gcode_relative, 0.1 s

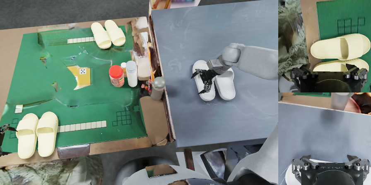R 491 -325 122, -3 36 -93, 99 12 2, 102. L 304 652 145, -2 -13 -99, 99 -11 0, 102. Camera 105 54 1026, 40 -6 -92, -14 -99 0

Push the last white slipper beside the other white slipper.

T1 G91 G1 X-0.6 Y7.0 Z7.1
